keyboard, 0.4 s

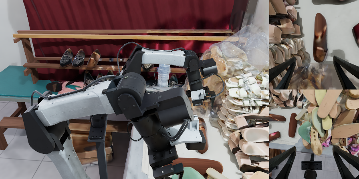R 99 458 386, 45 89 4, 3 3 -100, 98. L 309 615 838, 27 92 -29, -94 31 10, 97. Camera 763, 0 52 85, 100 0 0

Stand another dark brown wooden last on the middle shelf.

L> d1 f5 s8 e2
